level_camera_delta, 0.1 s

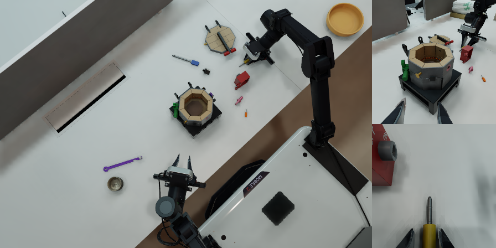R 247 1187 543, -55 74 -39, -58 -1 81, 26. L -27 976 95, 18 20 96, 98 2 -18, 33. Camera 1200, -2 98 22, 100 2 0

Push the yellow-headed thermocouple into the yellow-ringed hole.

R499499498499500501496 L500500500500500500499
